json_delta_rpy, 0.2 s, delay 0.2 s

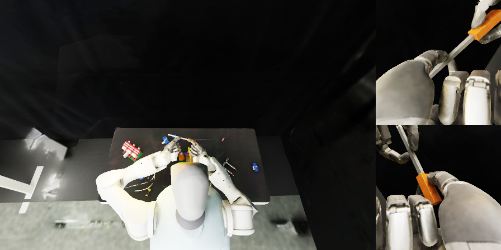R 518 -17 221, 61 71 35, -45 -6 89, 11, tips -33 -86 198, -30 -102 197, -18 -76 102, 2 -77 94, 20 -85 82. L 533 51 231, 60 -75 27, 33 -7 -94, 7, tips -41 91 190, -41 106 191, -20 77 100, 0 79 94, 18 86 83. Camera -91 25 1366, 54 -2 -84, -2 -100 1

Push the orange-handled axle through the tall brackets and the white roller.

{"right": {"position": {"x": -0.3, "y": 0.6, "z": 0.1}, "grip": 0.00}, "left": {"position": {"x": -5.5, "y": 5.3, "z": -0.8}, "grip": 0.19}}
